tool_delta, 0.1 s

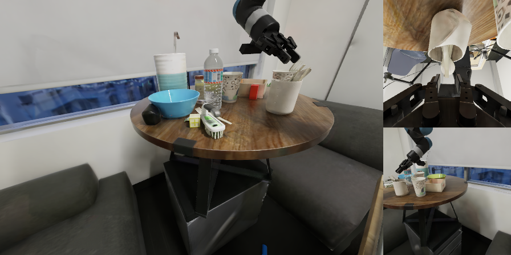R 285 14 441, 29 58 -76, 93 0 36, 30. Camera 178, -2 47 88, 100 5 0

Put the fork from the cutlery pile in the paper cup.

R473491467499506499499
